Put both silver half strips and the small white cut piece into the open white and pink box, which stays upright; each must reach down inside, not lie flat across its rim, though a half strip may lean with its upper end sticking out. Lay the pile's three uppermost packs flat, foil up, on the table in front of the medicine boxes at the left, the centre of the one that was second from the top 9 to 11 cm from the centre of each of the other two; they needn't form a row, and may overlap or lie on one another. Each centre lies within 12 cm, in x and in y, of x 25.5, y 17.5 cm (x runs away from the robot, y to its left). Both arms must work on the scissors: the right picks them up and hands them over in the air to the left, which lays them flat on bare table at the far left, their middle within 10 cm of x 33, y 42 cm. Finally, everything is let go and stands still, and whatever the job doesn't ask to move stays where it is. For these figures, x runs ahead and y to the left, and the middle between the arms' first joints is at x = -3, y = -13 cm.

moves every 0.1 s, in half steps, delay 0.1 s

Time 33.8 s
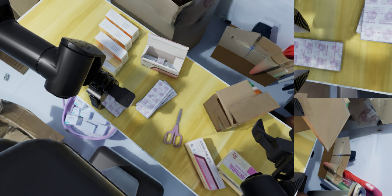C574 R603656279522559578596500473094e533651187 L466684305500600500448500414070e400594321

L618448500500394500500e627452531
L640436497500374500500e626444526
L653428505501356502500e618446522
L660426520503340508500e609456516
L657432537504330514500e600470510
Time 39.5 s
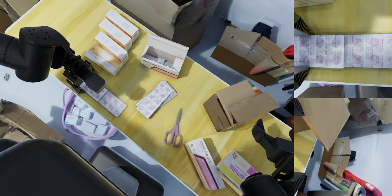C574 R603656279522559578596500473094e533651187 L443688321500600500437500422058e375580310

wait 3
L500500500500500500514
L500498500500500500513
L508472497500494500511
L517446493500488500500
L552448494502472496500
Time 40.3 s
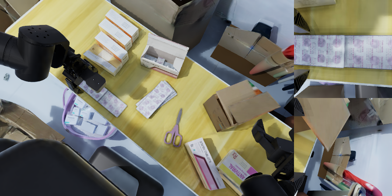C574 R603656279522559578596500473094e533651187 L443685320499600500440500420070e377580311

L557468488501468497500
L583470480500458500500
L604470476500436500500
L636464469501422497500e648566552
L653464452497408499500e656530545
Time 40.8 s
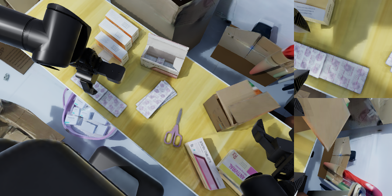C574 R603656279522559578596500473094e533651187 L457678319500600502469502405070e391582320

L676458442494394499500e660508541
L699456441496378501500e665504534
L709458449497362507500e664510525
L702468460497352514500e659518514
L683484471497352521500e652530504
